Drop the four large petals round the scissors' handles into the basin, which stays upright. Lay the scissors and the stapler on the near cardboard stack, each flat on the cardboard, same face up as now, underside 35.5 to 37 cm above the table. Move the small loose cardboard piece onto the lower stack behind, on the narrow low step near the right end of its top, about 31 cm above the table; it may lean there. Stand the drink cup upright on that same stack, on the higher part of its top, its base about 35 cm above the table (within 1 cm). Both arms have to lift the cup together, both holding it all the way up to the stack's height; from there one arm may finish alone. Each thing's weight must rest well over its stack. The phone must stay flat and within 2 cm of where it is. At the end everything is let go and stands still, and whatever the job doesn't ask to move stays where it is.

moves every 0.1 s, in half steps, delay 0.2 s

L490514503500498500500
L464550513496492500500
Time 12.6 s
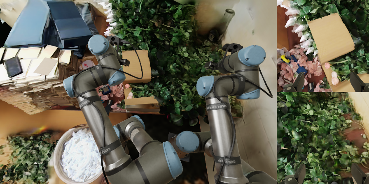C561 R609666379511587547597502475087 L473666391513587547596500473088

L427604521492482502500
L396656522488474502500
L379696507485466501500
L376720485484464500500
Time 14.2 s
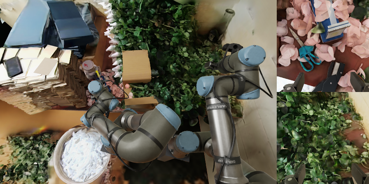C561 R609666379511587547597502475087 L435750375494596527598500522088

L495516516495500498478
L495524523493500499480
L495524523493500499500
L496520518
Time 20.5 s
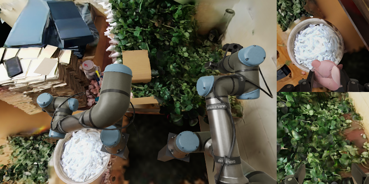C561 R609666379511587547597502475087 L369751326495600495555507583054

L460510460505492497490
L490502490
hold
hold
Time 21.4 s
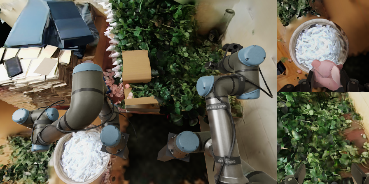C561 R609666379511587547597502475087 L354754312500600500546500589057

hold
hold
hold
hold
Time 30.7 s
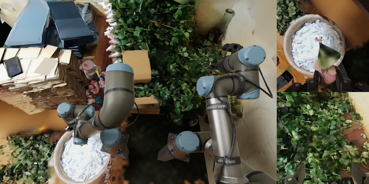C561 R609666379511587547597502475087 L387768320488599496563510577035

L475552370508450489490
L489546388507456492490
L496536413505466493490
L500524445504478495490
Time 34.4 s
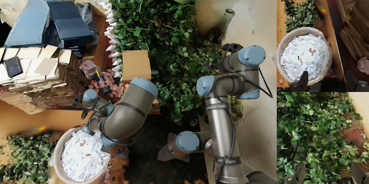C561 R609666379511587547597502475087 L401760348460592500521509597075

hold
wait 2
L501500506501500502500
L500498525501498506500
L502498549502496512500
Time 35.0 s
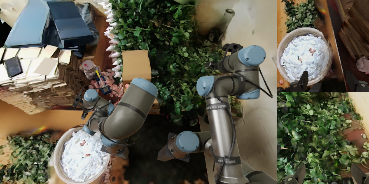C561 R609666379511587547597502475087 L402760349459591500521509597075

L507498576505494518500
L518502592510494522500
L529504600513496525500
L536508596515496524500
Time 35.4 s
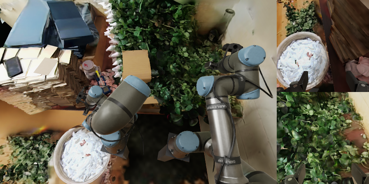C561 R609666379511587547597502475087 L402759358452588501517508598075

L539506579515498519500
L529506553511498512500
L515502524506500506500
L504500507
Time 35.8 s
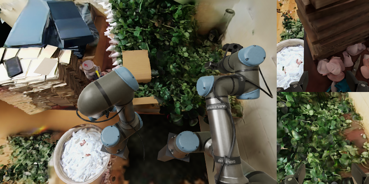C561 R609666379511587547597502475087 L409761374440580508515501599075

hold
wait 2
L492510502
L485518501
L479528503
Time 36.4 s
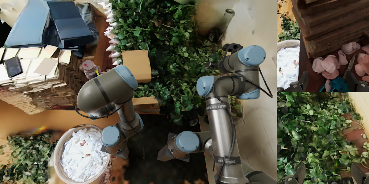C561 R609666379511587547597502475087 L410761376439579509515500599075

L479526503
L479528503
L480524502
L483524502
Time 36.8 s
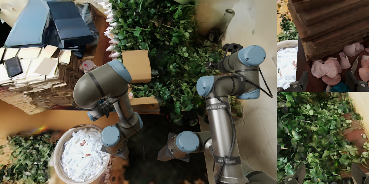C561 R609666379511587547597502475087 L406765377439579509515500599075

L483522502
L486518503
L491510500500500500460
L498504501500500500460
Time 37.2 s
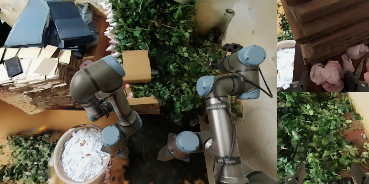C561 R609666379511587547597502475087 L403769377439579509515500599075

L500502500500500500460
L500502500499500498460
L500500500499500498460
L500500500500500500460
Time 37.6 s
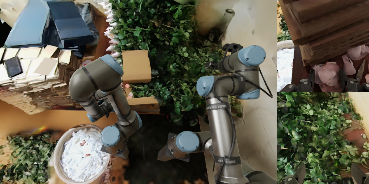C561 R609666379511587547597502475087 L403770377439579509515500599051

L498500501501500502460
hold
hold
hold
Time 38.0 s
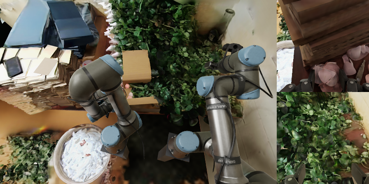C561 R609666379511587547597502475087 L402770377439579509515500599050

hold
L506490499
L511478499
L515468499
L515468499
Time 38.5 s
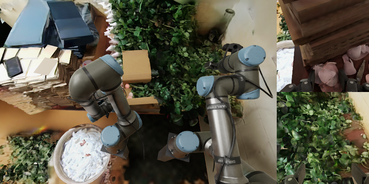C561 R609666379511587547597502475087 L403769377439579509515500599050

L517470498
L517470498
L511480499
L504490500
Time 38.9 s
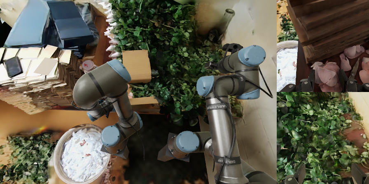C561 R609666379511587547597502475087 L406764377439579509515500599050

hold
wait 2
L497496490498498496490
L492490464497496490490
L489482429493494483490
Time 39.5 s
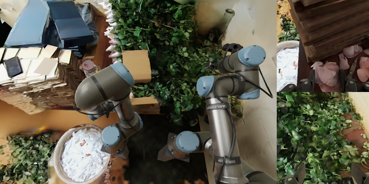C561 R609666379511587547597502475087 L407762376439579509515500599050

L494480405493492479490
L506484401494492476490
L513492415497492479490
L512498443499494485490
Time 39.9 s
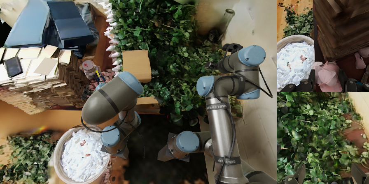C561 R609666379511587547597502475087 L406759364447585503511503599050

L507500476501498493490
L503500494
hold
hold
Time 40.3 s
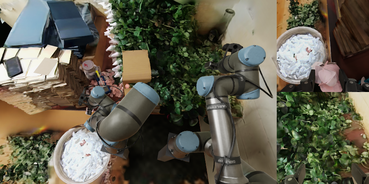C561 R609666379511587547597502475087 L407759354455589501508503600050

hold
hold
L494502497
L480506488495500496490
L462510475490502490490
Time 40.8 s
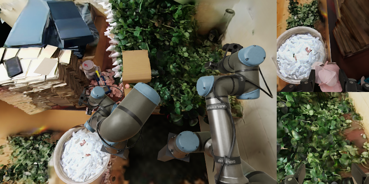C561 R609666379511587547597502475087 L407759354455589501508503600050

L444514460484502484490
L430518442485504476490
L422520428486504474490
L419520414490506469490
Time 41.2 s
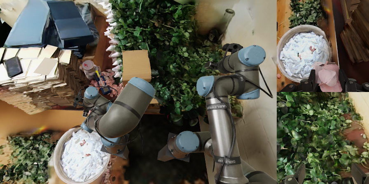C561 R609666379511587547597502475087 L400761349462592496510509599049

L422518403494506469490
L427516394499506469490
L436514391504506470490
L447512394508506473490
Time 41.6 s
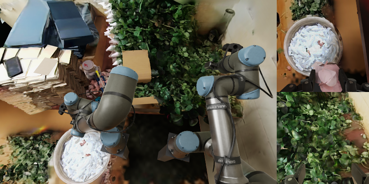C561 R609666379511587547597502475087 L386764333480598491515512598049

L460510401510504476490
L471506413511504483490
L479504432509502488490
L488502457506502494490
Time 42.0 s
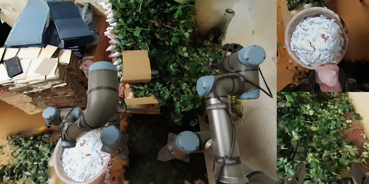C561 R609666379511587547597502475087 L377766314496600496520504598049

L495502482
L498500496
hold
hold
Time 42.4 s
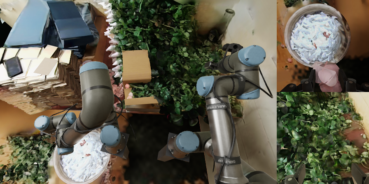C561 R609666379511587547597502475087 L375766307500600500521500598048

hold
L500502500500500500514
L500502500500500500513
L500500500500500500513
L500500500502500499507
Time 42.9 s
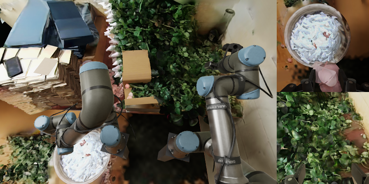C561 R609666379511587547597502475087 L375767307500600500521500598051

hold
hold
hold
hold
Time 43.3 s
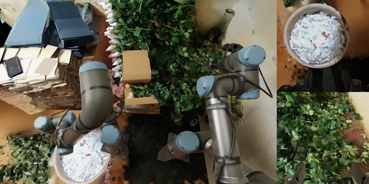C561 R609666379511587547597502475087 L375767307500600501521499598061

hold
hold
hold
L500498500500500500460
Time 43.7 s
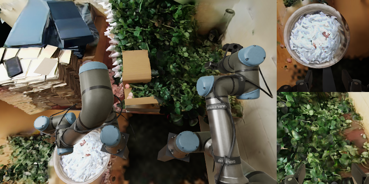C561 R609666379511587547597502475087 L375767307500600501521499598061

L500496500498500501460
L500496500498500501460
L500498500500500500473
L501500502500500500489
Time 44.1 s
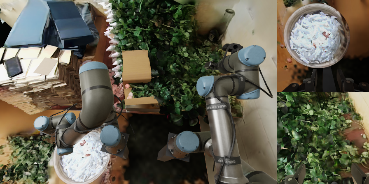C561 R609666379511587547597502475087 L375766307500600500521500598034

L501500502500500500495
hold
hold
hold
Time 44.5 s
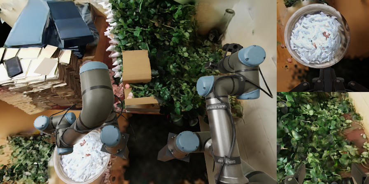C561 R609666379511587547597502475087 L375766307500600500521500598014

L489490506501504502500
L461462524505516504500
L422418554508532511500
L395372587512550518500
L388330620515562524500
L399296648517570527500
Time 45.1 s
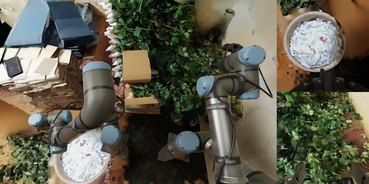C561 R609666379511587547597502475087 L366757313496600504533498594014

L423270669520572528500
L459260675518572529500
L491264669517568527500
L518288647513560525500
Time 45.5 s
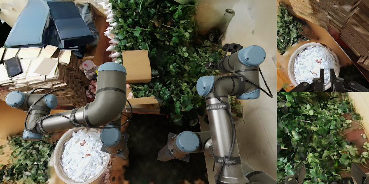C561 R609666379511587547597502475087 L349720340485597519570497571014

L532332613512548518500
L529392571507530512500
L514452531504514507500
L505486509
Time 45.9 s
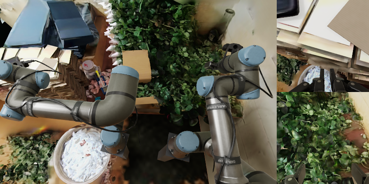C561 R609666379511587547597502475087 L352685365481592534591504542014

hold
hold
hold
hold
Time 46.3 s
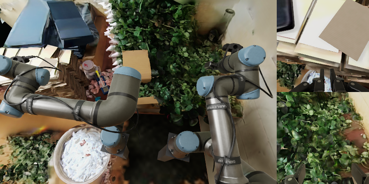C561 R609666379511587547597502475087 L353681367480591535592505538014

L497486511502506499500
L490454540503520501500
L483414573506536503500
L484392595508546507500
L489396593508546507500
L494428569506534506500
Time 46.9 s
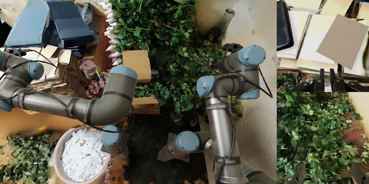C561 R609666379511587547597502475087 L351671376484590540597506525014

L498468533504516503500
L500494509
L500500500
hold
